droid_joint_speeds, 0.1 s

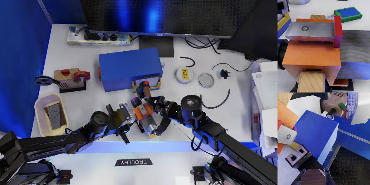R joints 37 60 30 5 -16 -117, 250 -66 158, 52 74 -43, -1 50 86, 22. L joints -52 85 22 35 10 6, 209 -3 58, 39 -78 -49, -89 -46 2, 24. Camera 7 -2 856, 37 -3 -93, -2 -100 3

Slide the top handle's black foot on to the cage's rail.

[0.02, 0.07, 0.03, -0.01, -0.07, -0.25, 1.00, 0.00, 0.00, 0.00, 0.00, 0.00, 0.00, 1.00]
